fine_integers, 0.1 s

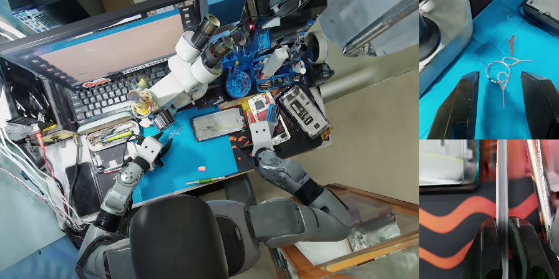R 154 -208 9, 50 -4 -86, -10 -100 -1, 8. L 226 47 29, 49 -67 -56, -81 -59 1, 28. Camera 161 -55 851, 3 -3 -100, -28 -96 2
15370,-20833,918,30130,-1518,8153,762,22583,4732,2928,21865,-10992,11544,2808

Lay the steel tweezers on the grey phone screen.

15249,-20736,1850,30222,-1489,8058,0,22588,4734,2928,21856,-10995,11569,2778
